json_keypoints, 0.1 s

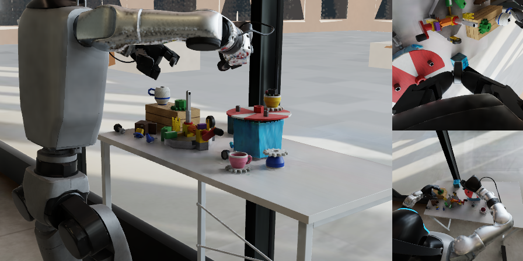R 371 -106 234, 36 54 -76, 22 74 63, 11, tips -24 71 122, -23 88 116, -53 38 50. L 318 79 218, -30 -94 -15, 95 -28 -9, 48, tips 24 54 123, 27 108 126, 50 39 48. Camera -589 -1060 372, 65 72 -22, 74 -67 1
{"right": {"points": [328.3, -170.9, 324.9, 367.5, -117.4, 223.7, 374.4, -94.1, 243.5], "thumb": [-23.9, 70.9, 122.4], "index": [-22.6, 88.1, 115.8], "middle": [-53.4, 37.5, 50.1]}, "left": {"points": [353.2, 192.7, 235.7, 350.0, 69.8, 214.8, 285.5, 89.0, 220.8], "thumb": [23.6, 53.6, 122.8], "index": [26.7, 107.8, 126.2], "middle": [49.7, 39.1, 47.8]}}

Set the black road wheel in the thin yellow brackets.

{"right": {"points": [322.1, -159.3, 316.8, 346.0, -70.1, 239.5, 350.6, -59.4, 255.8], "index": [-22.7, 88.2, 115.8], "middle": [-53.4, 37.6, 50.0]}, "left": {"points": [348.2, 171.0, 215.2, 349.2, 45.3, 215.0, 278.8, 67.1, 229.7], "thumb": [23.6, 54.1, 122.7], "index": [26.5, 107.3, 126.1]}}
